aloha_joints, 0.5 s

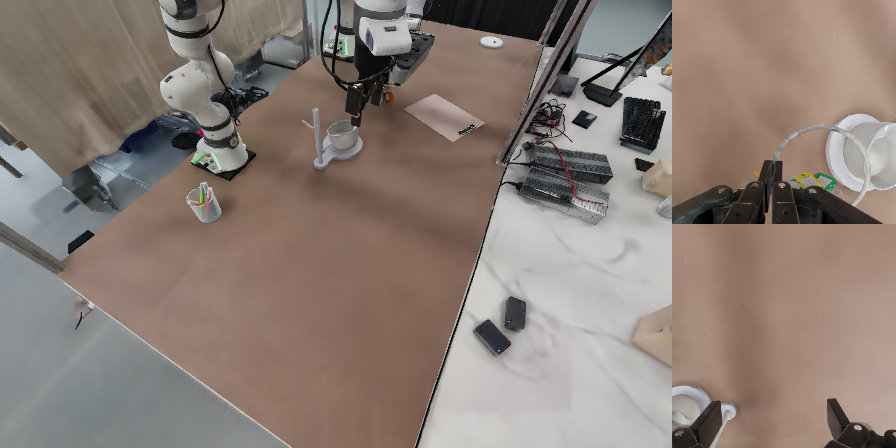R joints -6 16 1 -72 0 84 -2, 613 -584 453, -7 1 -100, -4 -100 0, 88. L joints -21 26 -27 -107 -3 149 -12, 490 -3 215, 8 -40 -91, -49 -81 31, 5. Camera 859 -1144 868, -30 51 -81, 87 49 -2
[-0.367, 0.445, -0.465, -1.862, -0.057, 2.599, -0.208, 0.05, -0.104, 0.274, 0.016, -1.255, 0.001, 1.464, -0.040, 1.00]

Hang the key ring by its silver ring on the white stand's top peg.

[-0.514, 0.358, -0.438, -1.952, -0.038, 2.752, -0.504, 0.00, -0.104, 0.274, 0.016, -1.255, 0.001, 1.464, -0.040, 1.00]
